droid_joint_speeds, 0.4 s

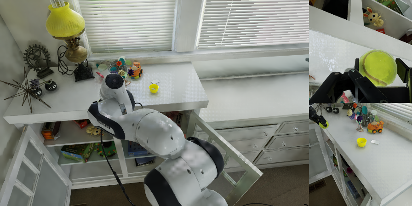R joints 15 12 -5 -101 3 148 0, 747 137 60, 55 12 -83, -17 99 3, 60. Camera -16 192 793, 64 -29 -71, -41 -91 1

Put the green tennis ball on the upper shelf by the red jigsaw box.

[0.07, 0.00, 0.05, -0.20, -0.01, 0.19, 0.04, 0.77]
